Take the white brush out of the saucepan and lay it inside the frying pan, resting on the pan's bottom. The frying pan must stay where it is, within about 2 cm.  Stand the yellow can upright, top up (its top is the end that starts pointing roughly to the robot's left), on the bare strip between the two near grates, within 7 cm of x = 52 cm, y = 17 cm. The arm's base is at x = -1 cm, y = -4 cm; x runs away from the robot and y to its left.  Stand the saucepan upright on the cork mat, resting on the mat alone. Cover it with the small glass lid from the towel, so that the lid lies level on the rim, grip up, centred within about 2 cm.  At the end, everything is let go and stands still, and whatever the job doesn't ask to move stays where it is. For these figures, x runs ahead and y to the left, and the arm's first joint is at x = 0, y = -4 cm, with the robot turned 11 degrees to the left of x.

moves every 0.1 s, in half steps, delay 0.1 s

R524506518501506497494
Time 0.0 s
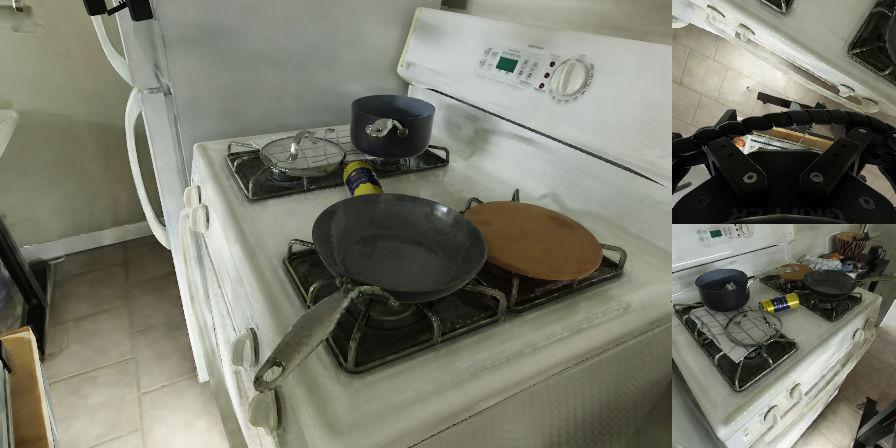C533 R441517374507599507581499441089e375460267

R549514535501510496494
R570520551500516494495
R563516541498514494500
R569514548498516492500
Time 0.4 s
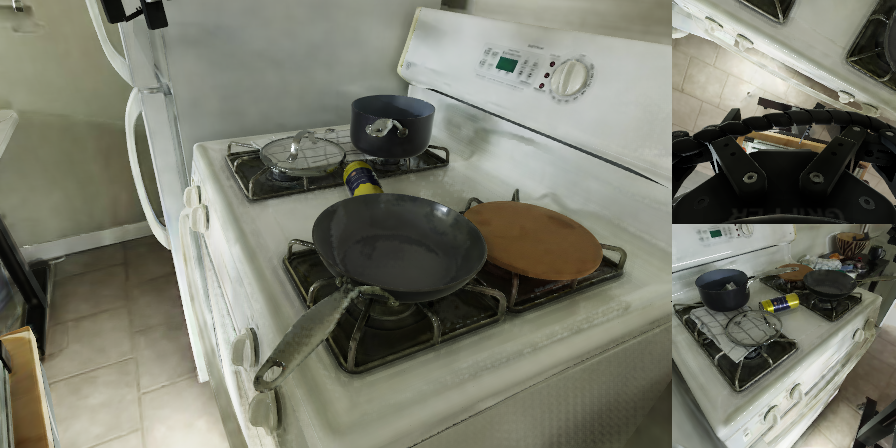C533 R446519378508599508579499438083e377458270

R575510554500518492500
R584508560501520489500
R567504546500516492500
R570506550498516492500
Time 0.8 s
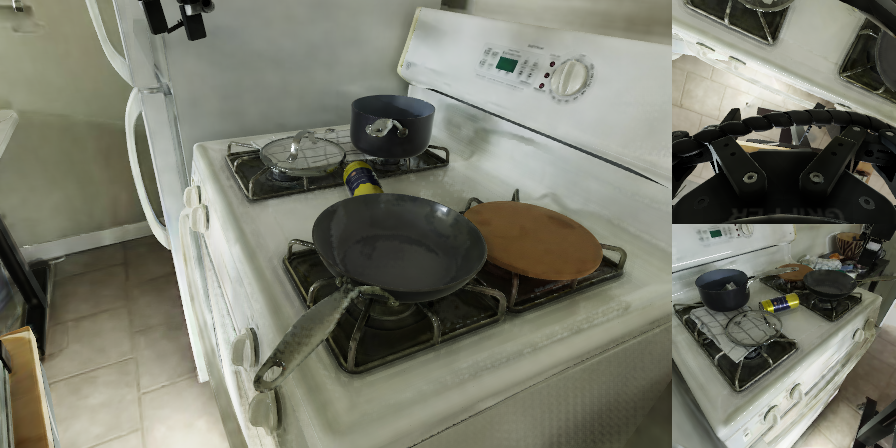C533 R455523384511599508574497433083e382456278

R575506554500518492500
R584508562499520490500
R567506548500516492500
R570508551500516492500
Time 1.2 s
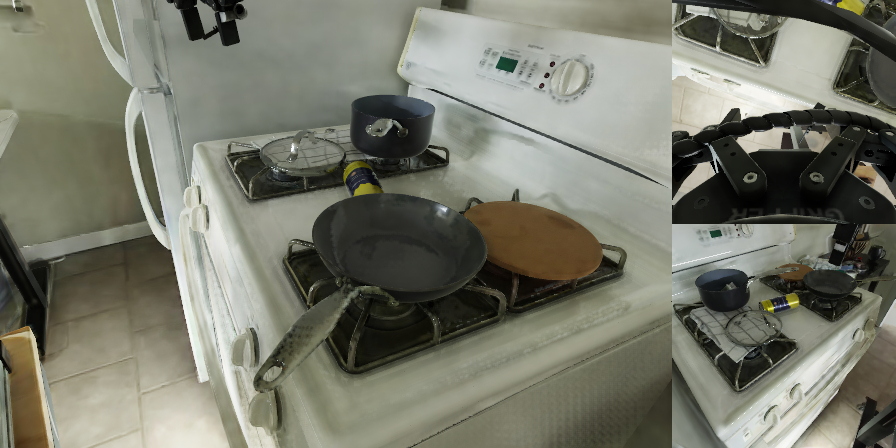C533 R464525391515599507569495428083e388454285

R575508554500518492500
R584508562501520489500
R568504550500516492500
R571508553500516492500
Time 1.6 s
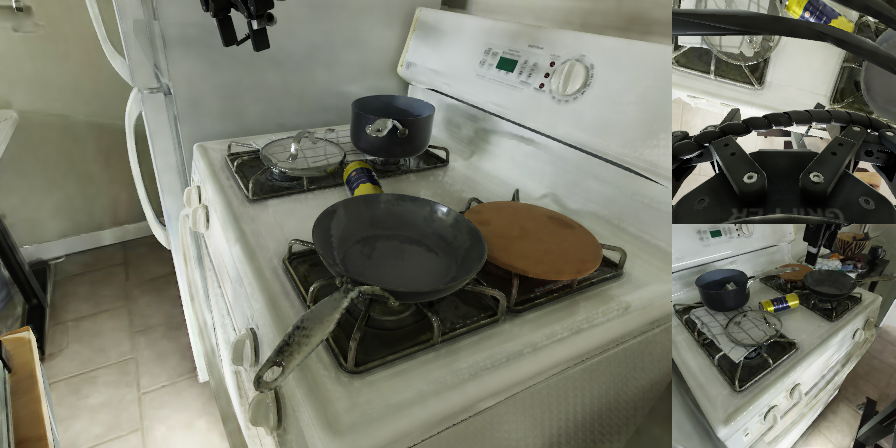C533 R472527397518598506563493423083e395453292

R576508556501518491500
R585508564501520491500
R568506550502516493500
R571508553502516493500
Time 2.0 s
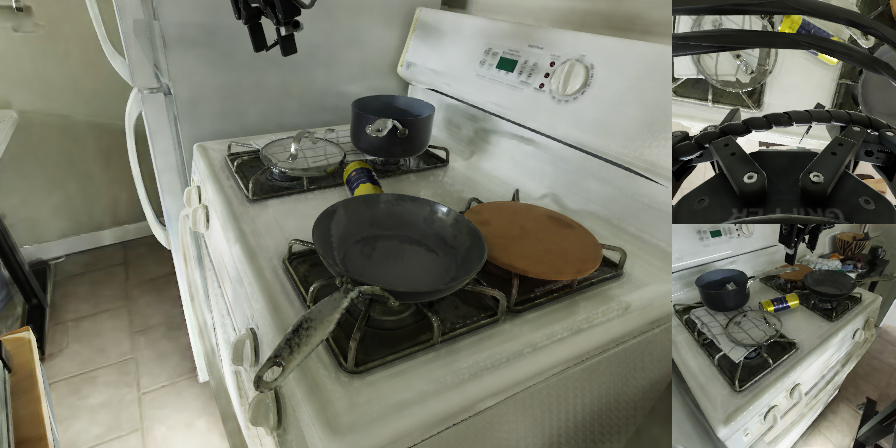C533 R481530403522597505557492418083e402454299

R576508556501518491500
R585508564501520491500
R569506552502516493500
R572508555502516493500
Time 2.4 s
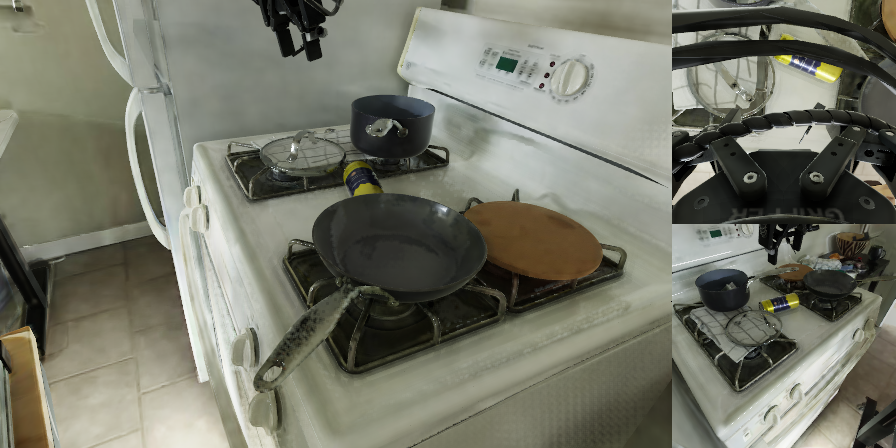C533 R490532410525597504551490414083e411456306

R577510558501518491500
R585510564501520491500
R567506553502516493500
R567510555500516494500
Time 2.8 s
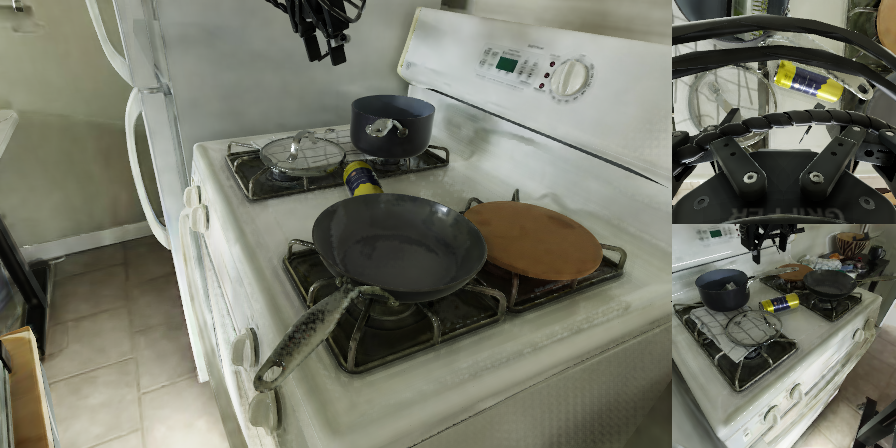C533 R500535416528596503544489411083e419459312

R572510555500518494500
R580508561500520492500
R563506547500516494500
R566510551498516494500
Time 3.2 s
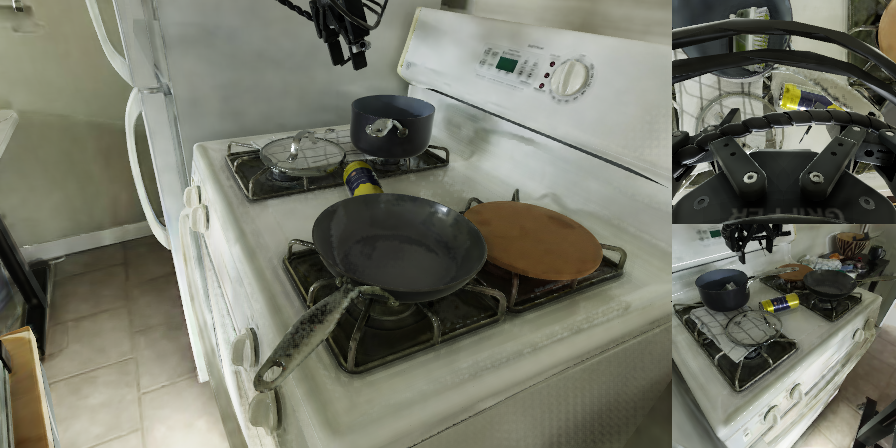C533 R509537424531595502537490408083e427464319

R570512551498518494500
R579514559500520492500
R563510547500516494500
R564520551498514494500
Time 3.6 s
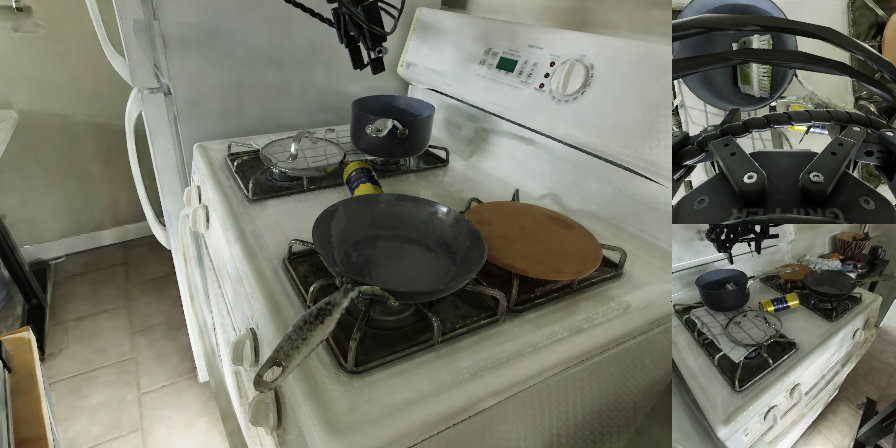C533 R517540430533594500531489406083e433471327

R567524553498514494500
R568526556498514492500
R557522549498512494500
R549524543498510494500
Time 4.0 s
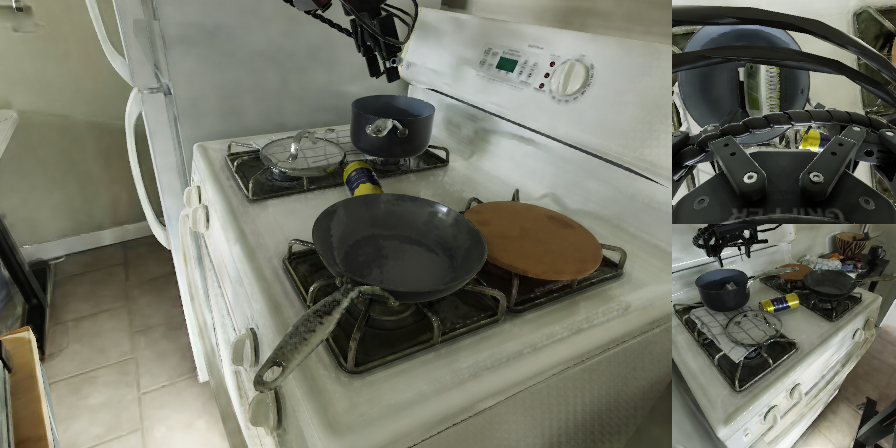C533 R525545437535594499527489404083e439480335

R541522538499508496500
R535518533499506496500
R530514528499506496500
R526510523499504496500
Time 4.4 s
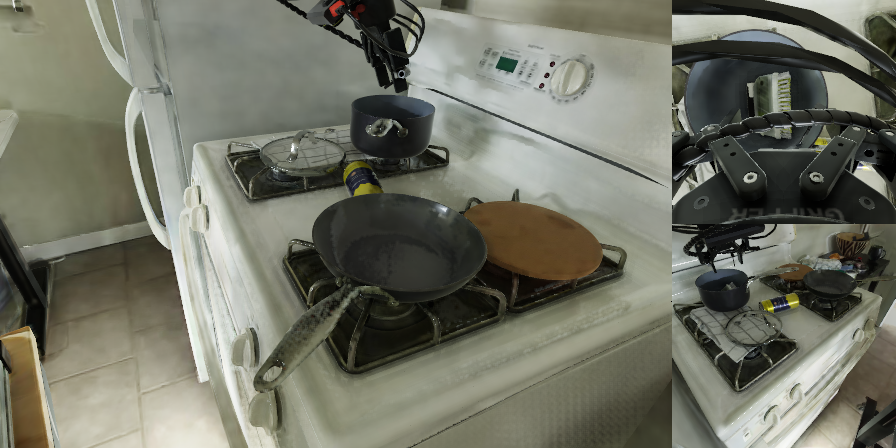C533 R529550442535594498524489404083e442490341

R524506518498504494500
R521504514496502495500
R520502511496502495500
R520502511
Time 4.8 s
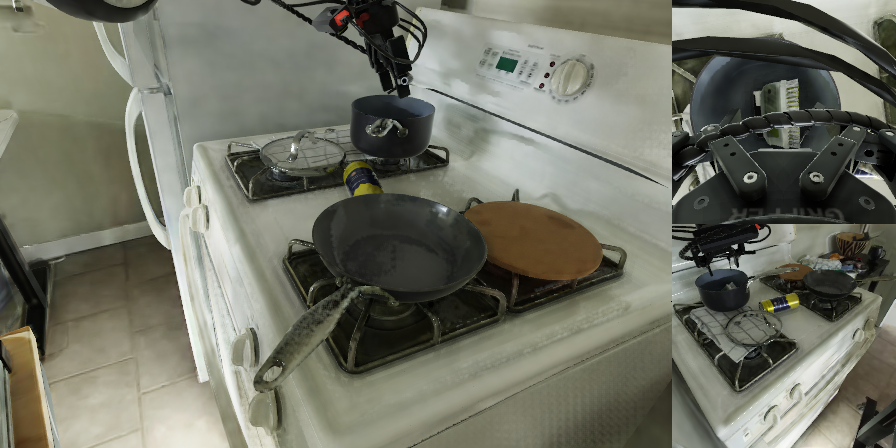C533 R531553445535594498524490403083e444495345

R519504509
R516500505
R513496502
R512492498
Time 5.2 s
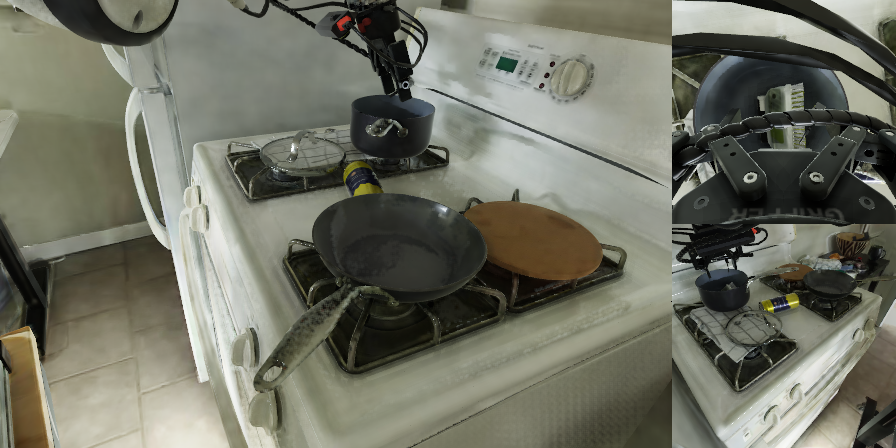C533 R532555447535594498523490403083e444499347

R510488497
R509488495
R508488493
R507490496
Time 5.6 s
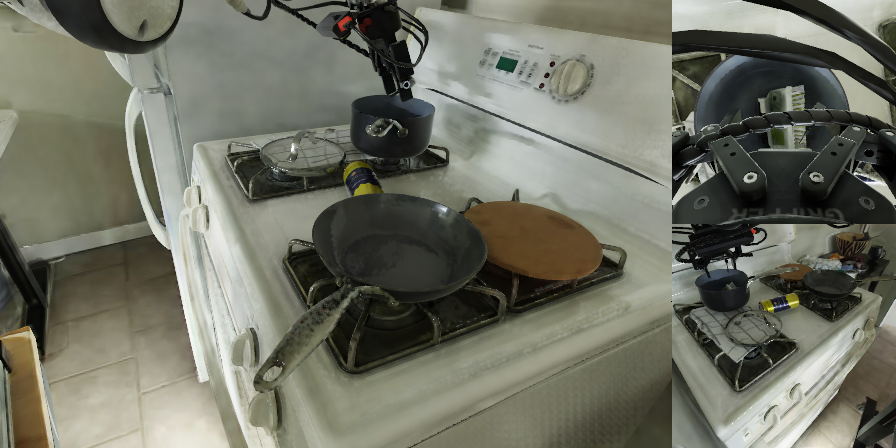C533 R533554447536593498522489403083e444501348

R505494496
R504498499
hold
hold
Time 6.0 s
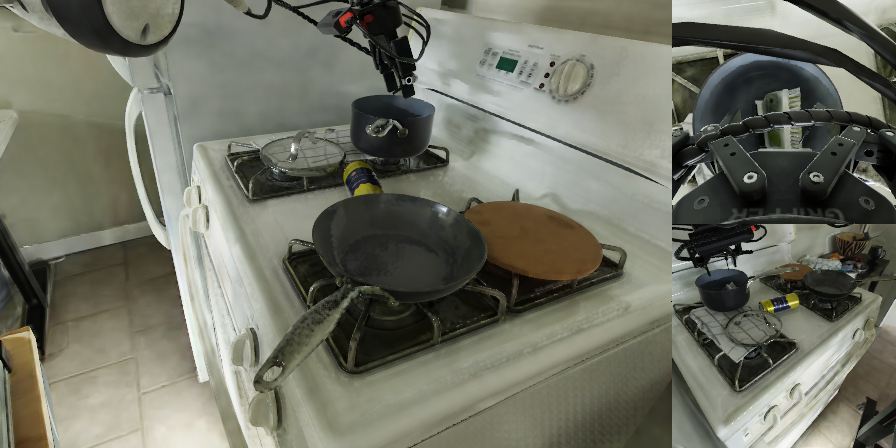C533 R534553447537593497523488403083e444502348

hold
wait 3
R497530499499500503500
R497558499495500506500
R497562499495500506500
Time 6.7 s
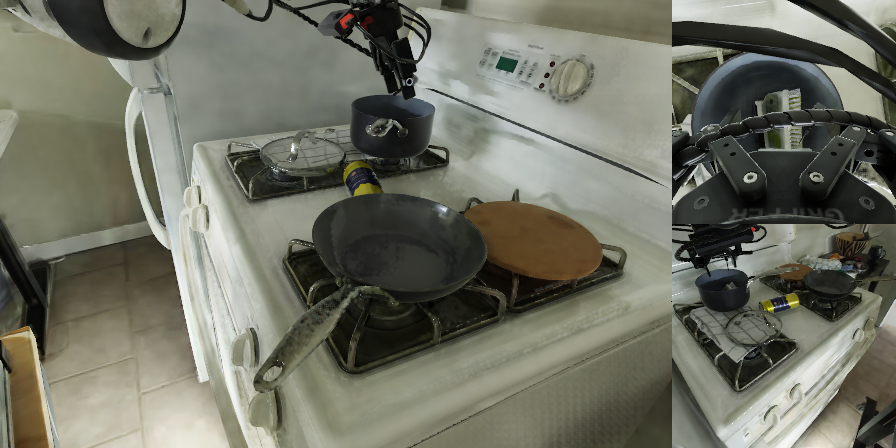C533 R534555447537593496523487403083e444503349

R498572501495500506500
R499564503
R499556504
R502544508501500502500
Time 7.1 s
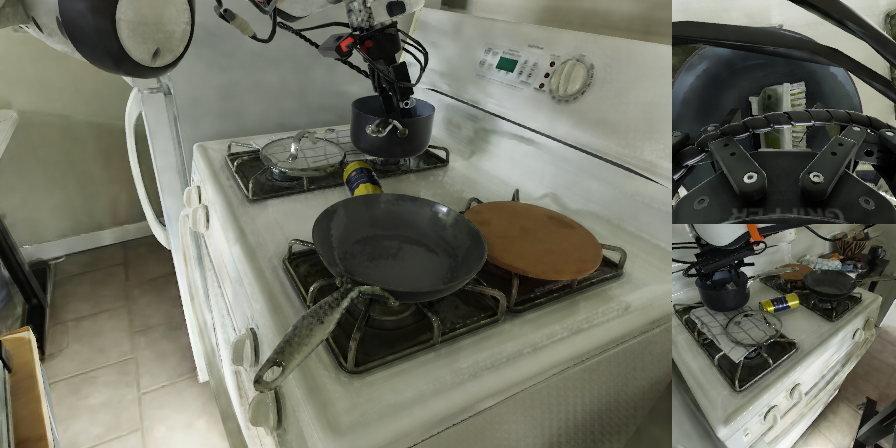C533 R533565446534594493523484404083e445506350

R502538506e503510503
R502532506
R500526508
R499524511
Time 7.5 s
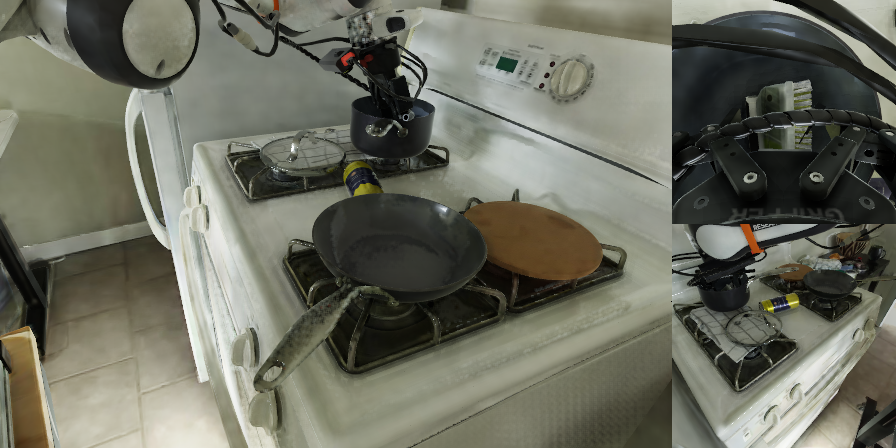C533 R534571445534594491524483404083e446509350

R499522509
R499524509
R500524506
R497520505
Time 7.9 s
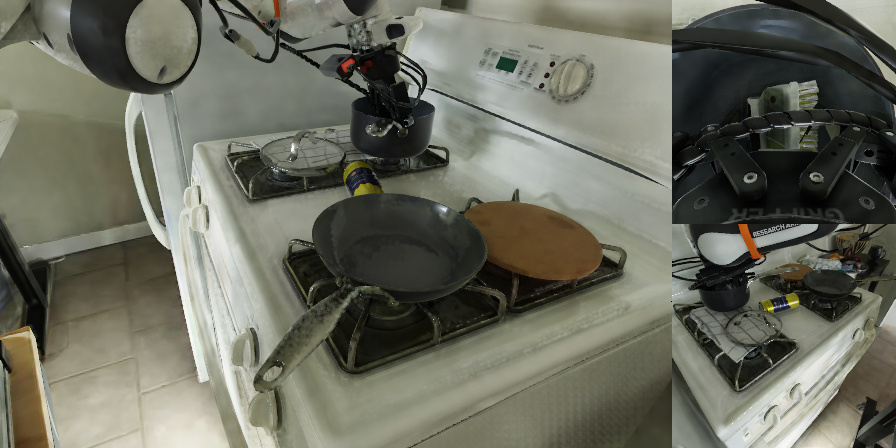C533 R534573446534594492524483404083e446510351

R497516505
R497514503
R496510501
R498510501
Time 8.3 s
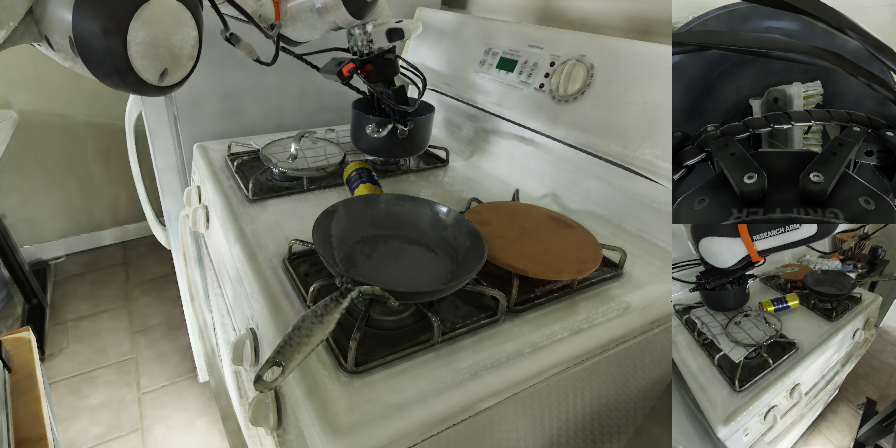C533 R534574446534594492524483405083e446510351

R498508501
R496506501
R496502499
R493498498
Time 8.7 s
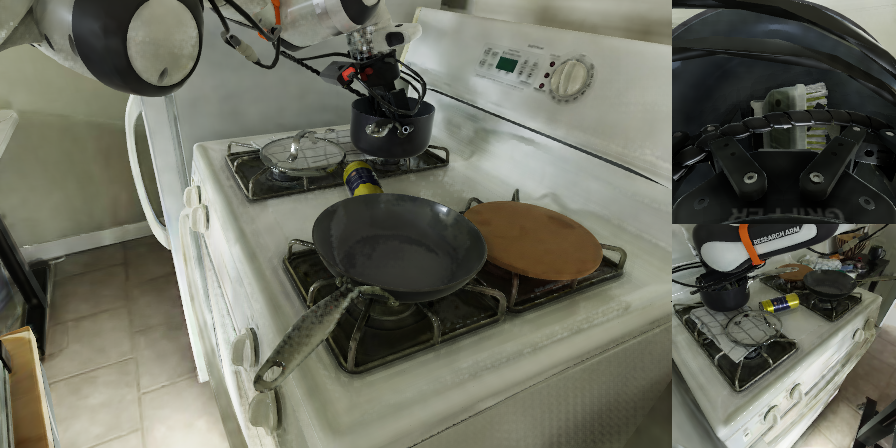C533 R534576447534594493524484404083e446510351

R494494495
R494492495
R497494497
R497496499
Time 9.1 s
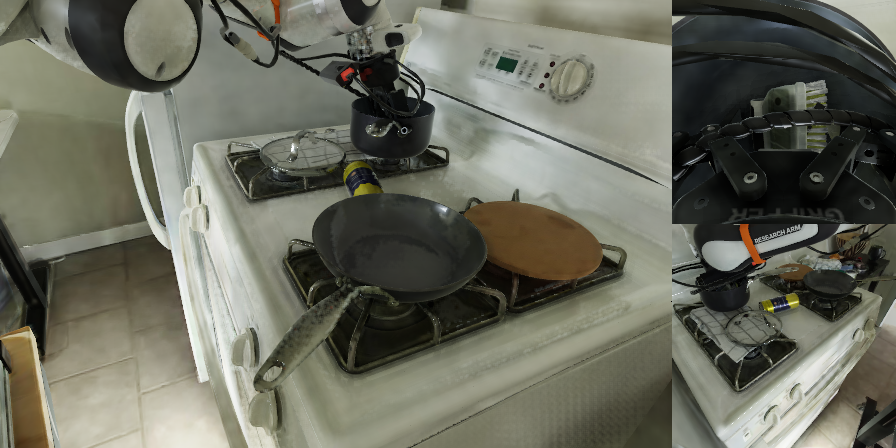C533 R534575447534594493523485404083e446509350

hold
hold
hold
hold
R500502500500500500460
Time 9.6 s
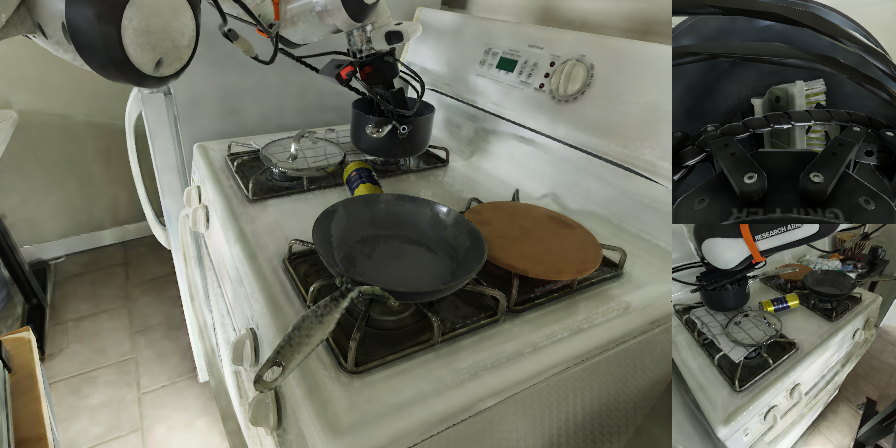C533 R534575447533594493523485404083e446508350

R500502500500500500460
R500502500500500500460
R500500500500500500460
R501500502500500500460
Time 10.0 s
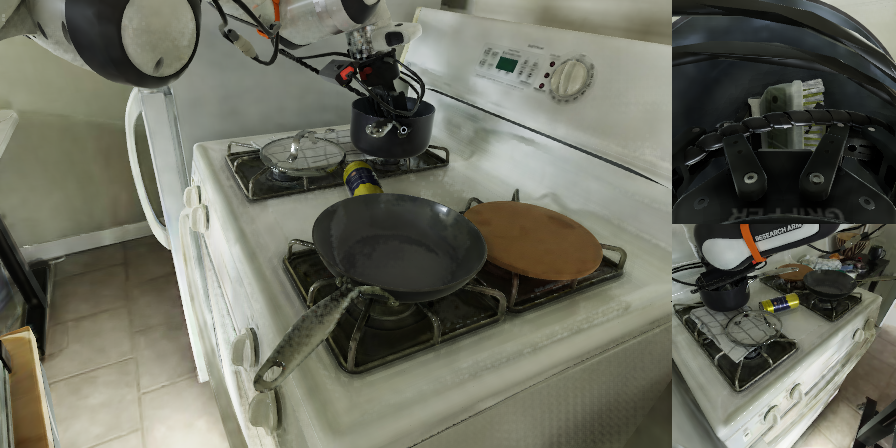C533 R534575446533594493523485404065e446508350

R501500502500500500460
R501500502500500500460
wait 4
R501450504501500497490
R502402506505500496490
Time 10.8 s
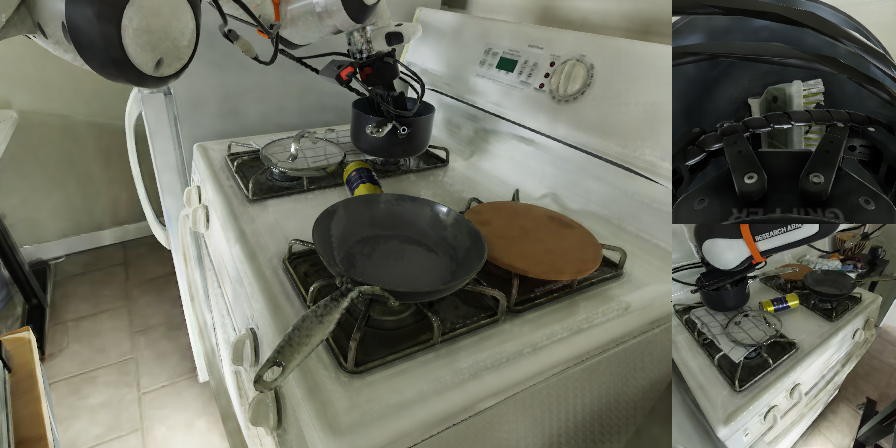C533 R534575446533594493523485404065e446508350

R503358510510500491490
R502330512513500490490
R496372508508498493490
R492424500
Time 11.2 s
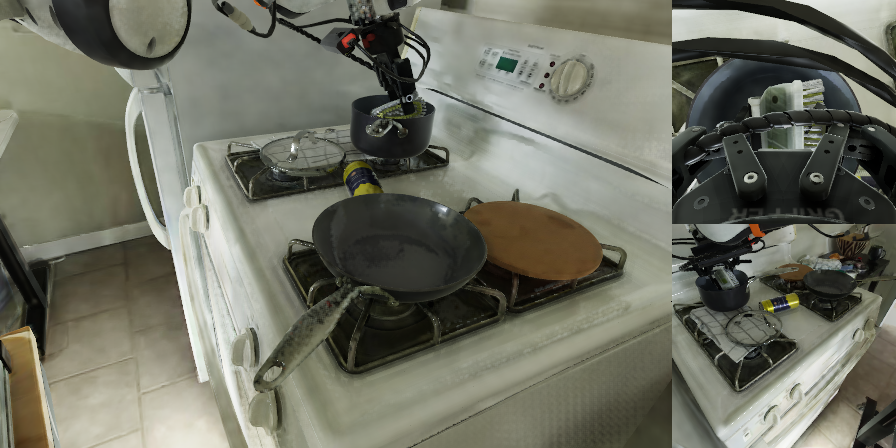C533 R535557448538593499521490403065e445504349

R494476500
R496504501
R496510501
R498508501
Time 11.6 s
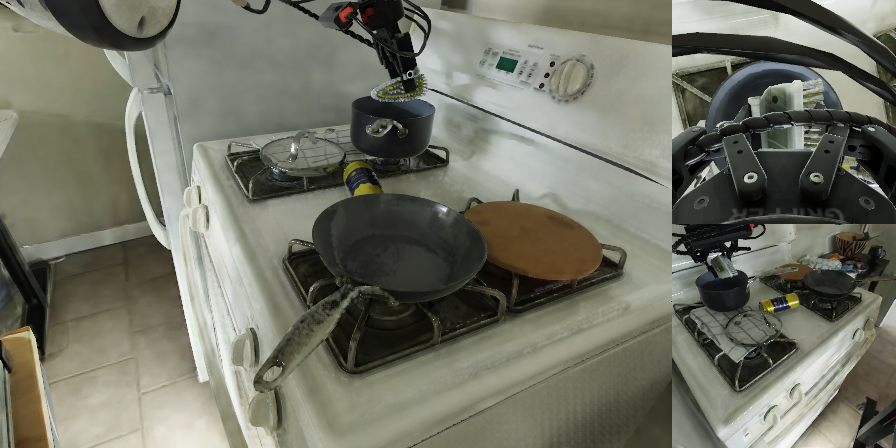C533 R535550448539592500521491403065e444501348

R499504503
hold
hold
R501496504
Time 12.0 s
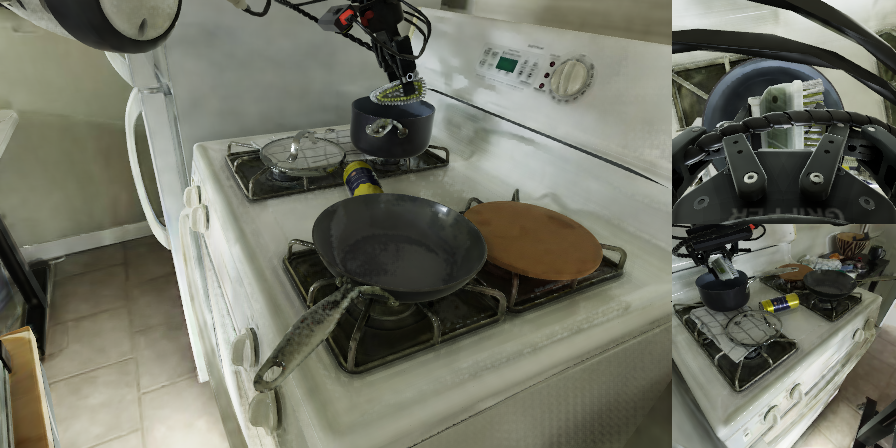C533 R534551448538592499522490403065e444501348

R501498504
hold
hold
hold
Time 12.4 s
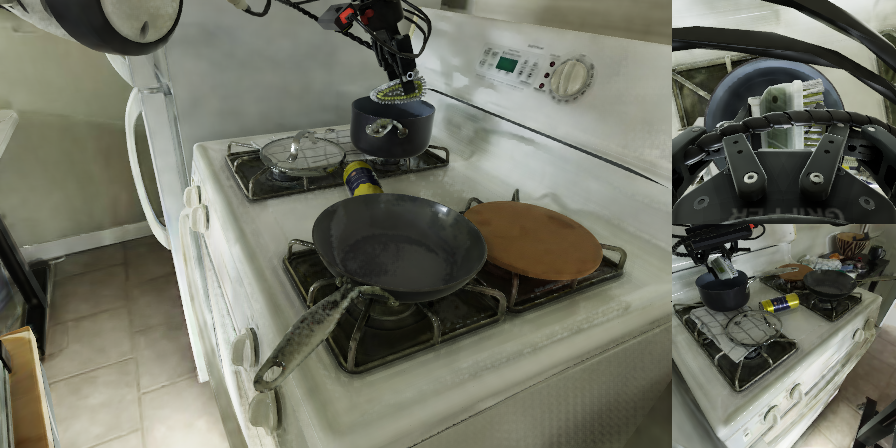C533 R535551449538592499523490403065e444502348

hold
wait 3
R494470462498498501490
R491444423
R489434397498496501490
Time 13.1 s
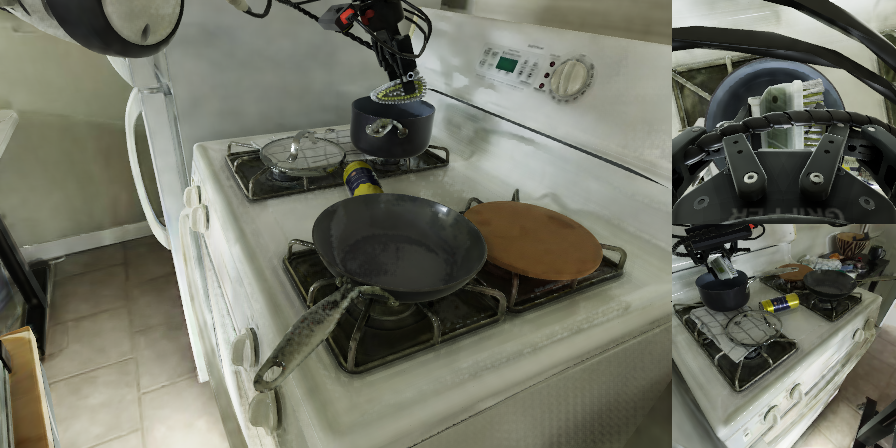C533 R535550448538592500523490403065e444500347

R483432378496494501490
R473444372496494501490
R468468397496494501490
R465488396496494501490
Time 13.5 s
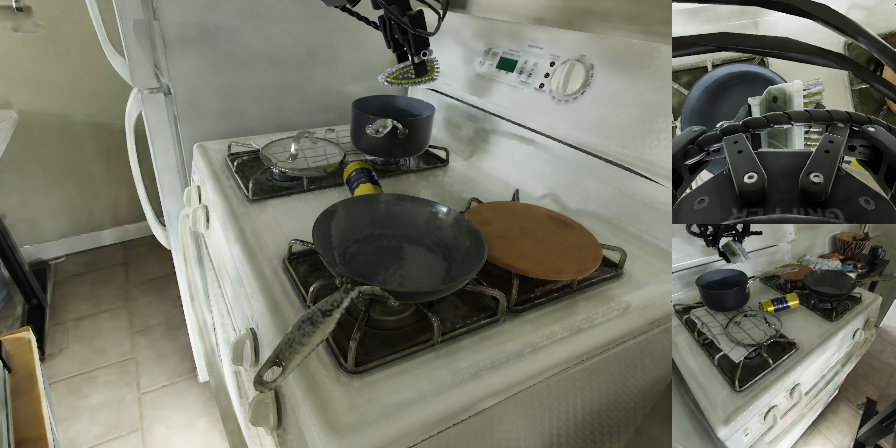C533 R536540436538592500524490403065e443486338

R465500394496494501490
R468504384496494501490
R474504401
R472504398
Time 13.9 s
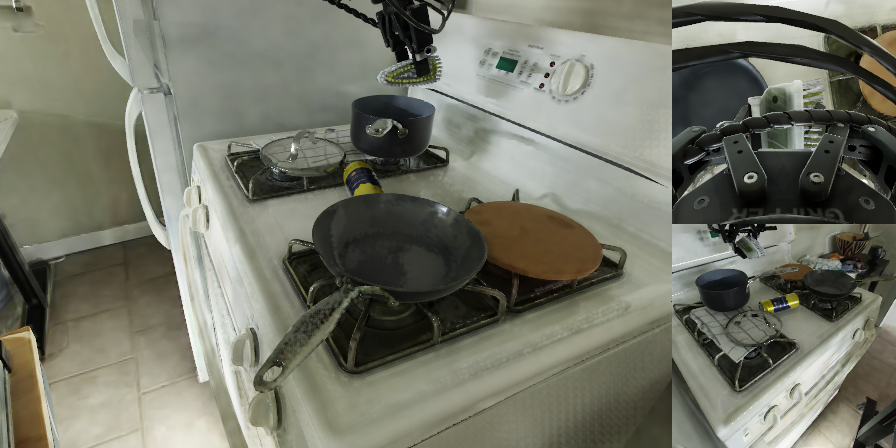C533 R535538424537593499526488404065e439476329

R471506394500494500490
R470510384500494500490
R472508402
R472510398500496500490
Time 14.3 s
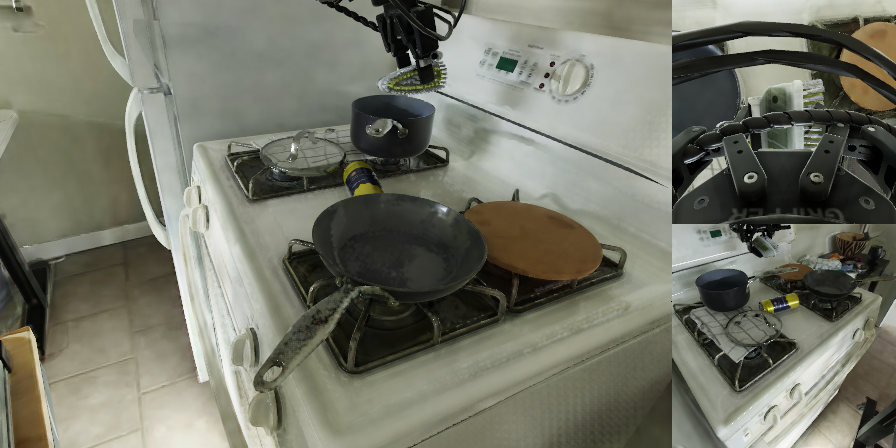C533 R534539413536593498528488405065e435469321

R469512394500494500490
R471514386500494500490
R474512403
R475516399
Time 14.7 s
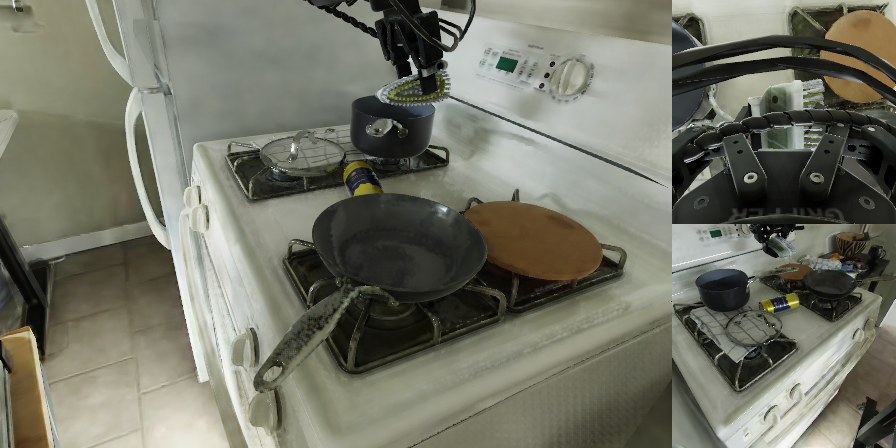C533 R533540401535594498530487406065e430463314

R474522397501496497490
R473528387499494498490
R477524405
R474528403
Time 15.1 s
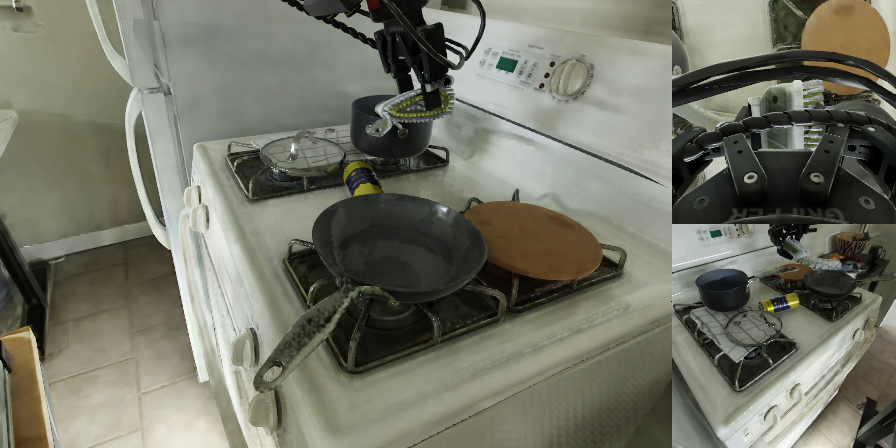C533 R532542389534594498532486406065e425460308

R474532403501496497490
R472540396
R475532412
R474534410501496497490
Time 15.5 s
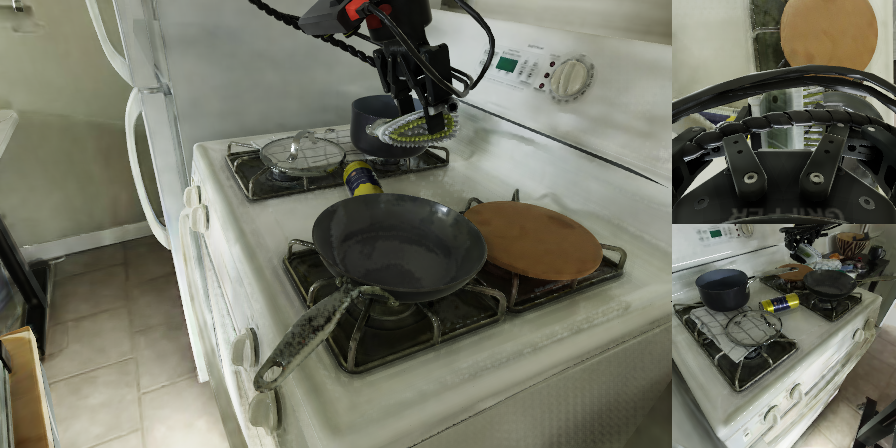C533 R531547378534594498534485407065e421457304

R473536408
R473542399501494497490
R476534415
R475544420
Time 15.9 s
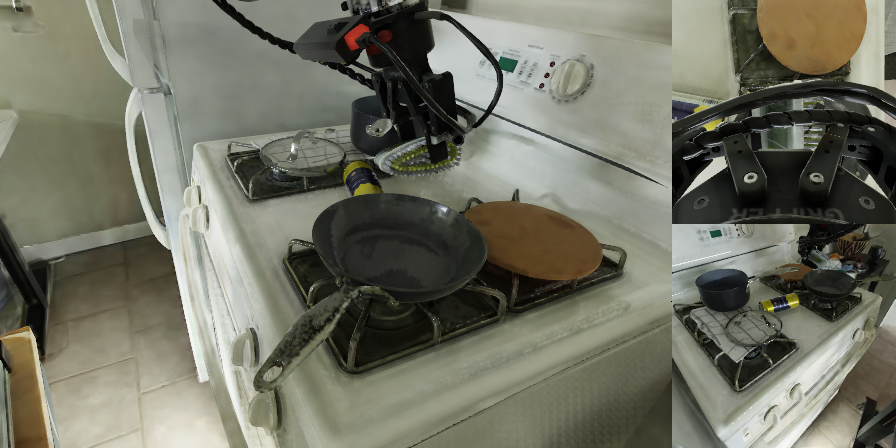C533 R531552368534594497536485408065e418456301

R474552422502496499490
R473556427
R475564439
R478564455
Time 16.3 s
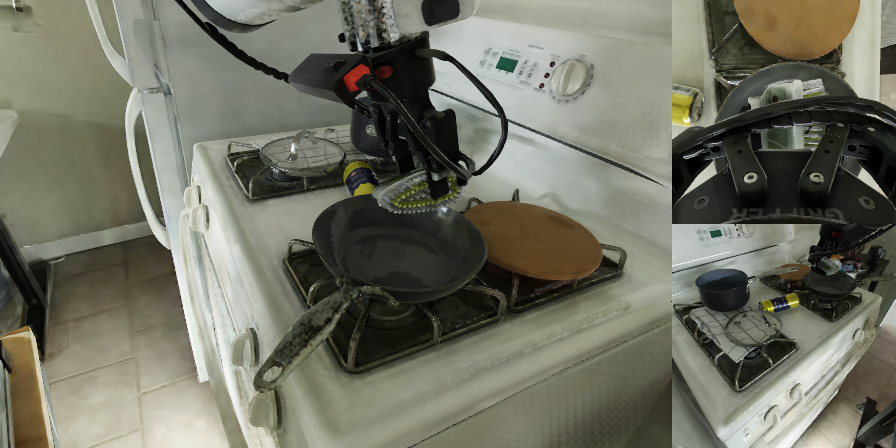C533 R530559359533594497537485408065e416455299

R479560467
R484546476
R490542480
R495538483
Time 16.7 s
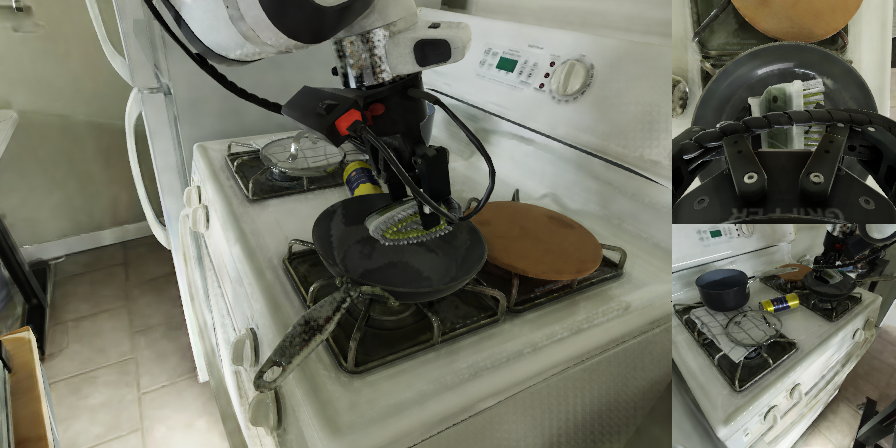C533 R528567356532595499537486408065e417456299

R495536483500498494490
R497534482500500494490
R495532483
R495530483
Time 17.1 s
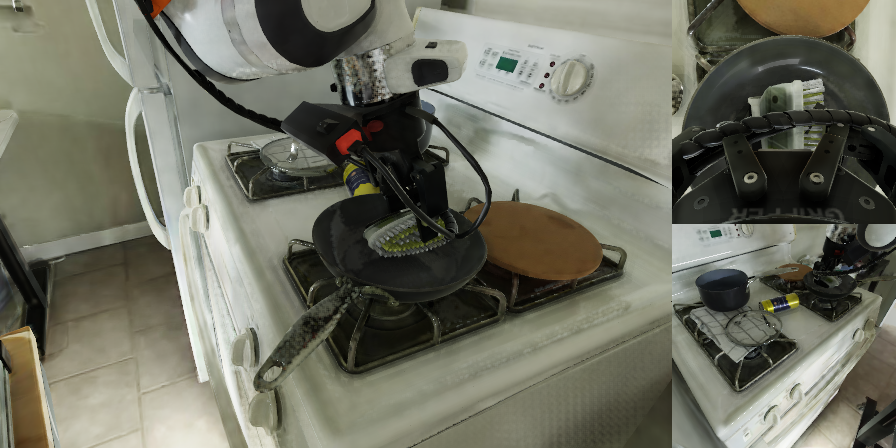C533 R528571356532595499539486409065e419456299

R495530485500502494490
R495528485500502494490
R495522485501502496490
R493518485
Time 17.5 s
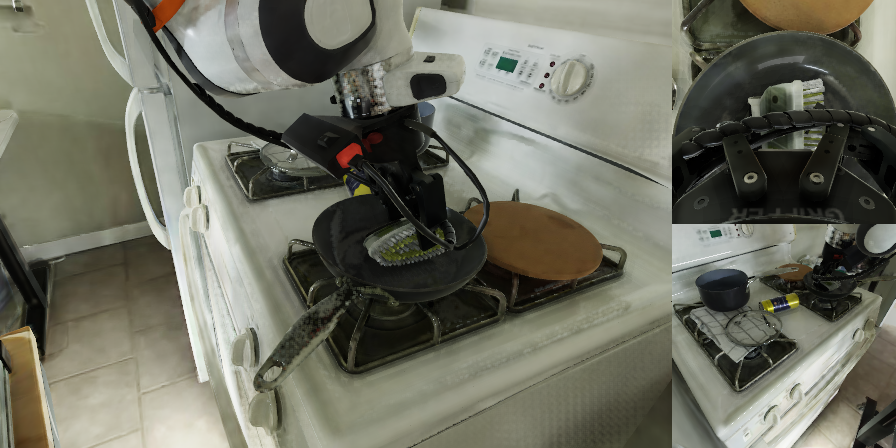C533 R528574356532595499539485409065e420457300

R493512485501504496490
R493508485503504495490
R493508485502504493490
R493508485502504493490
